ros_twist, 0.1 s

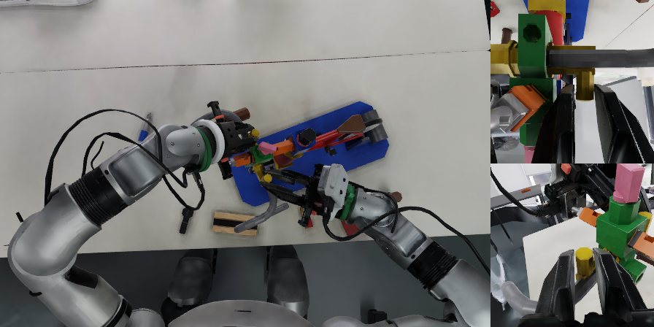R 248 -36 215, 29 96 -5, 94 -29 -17, 12. L 318 -5 218, 31 -64 -71, 91 41 2, 12. Camera 176 -7 862, 15 2 -99, 3 -100 -1

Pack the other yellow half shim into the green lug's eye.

right_twist: {linear: {x: 0.003, y: 0.004, z: 0.002}, angular: {x: -0.02, y: 0.06, z: -0.08}}
right_gripper: {position: 0.000}
left_twist: {linear: {x: -0.004, y: -0.004, z: 0.001}, angular: {x: -0.05, y: 0.04, z: -0.04}}
left_gripper: {position: 0.000}
